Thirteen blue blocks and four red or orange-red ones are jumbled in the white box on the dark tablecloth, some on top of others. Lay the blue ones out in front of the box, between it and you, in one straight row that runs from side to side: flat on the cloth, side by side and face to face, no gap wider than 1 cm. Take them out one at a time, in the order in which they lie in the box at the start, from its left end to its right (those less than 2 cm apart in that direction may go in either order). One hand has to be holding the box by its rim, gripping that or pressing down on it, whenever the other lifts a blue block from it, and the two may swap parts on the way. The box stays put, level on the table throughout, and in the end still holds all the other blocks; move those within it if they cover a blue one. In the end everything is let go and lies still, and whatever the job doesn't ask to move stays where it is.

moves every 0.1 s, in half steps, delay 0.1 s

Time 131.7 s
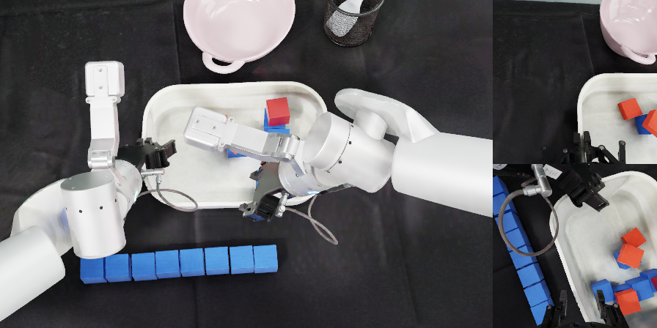C569 R496755341462591516536498593039e589665301 L460762359509576564599485503004e396690267

R482500553500524504500
R480498555500526506500
R482498551502524504500
R488500527502512502500
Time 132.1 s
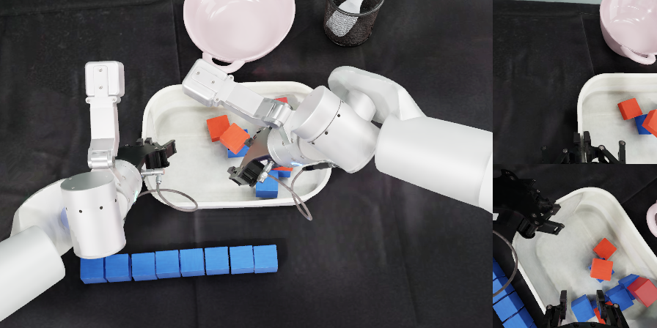C569 R493755352463590524552499585039e585669302 L460762359509576564599485503004e396690267

R490500521500510502500
R490500527500512502500
R488498525502510502500
R490498519502508502500
